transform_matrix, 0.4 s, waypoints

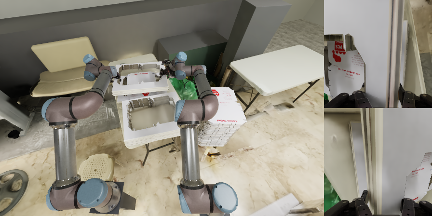R 922 -2 142, 27 46 -85, -11 89 45, 57. L 864 412 140, 22 -42 -88, -13 88 -45, 58. Camera -74 -39 958, 62 4 -79, 3 -100 -2
right matrix: -0.956 -0.110 0.270 0.922 0.028 0.887 0.460 -0.002 -0.290 0.448 -0.846 0.142; gripper: 0.057
left matrix: -0.967 -0.130 0.218 0.864 -0.213 0.884 -0.417 0.412 -0.139 -0.449 -0.883 0.140; gripper: 0.058

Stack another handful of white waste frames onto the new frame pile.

right matrix: -0.953 -0.163 0.257 0.785 -0.019 0.875 0.484 -0.056 -0.304 0.456 -0.837 0.155; gripper: 0.017
left matrix: -0.956 -0.159 0.247 0.709 -0.252 0.876 -0.411 0.351 -0.151 -0.455 -0.878 0.147; gripper: 0.018
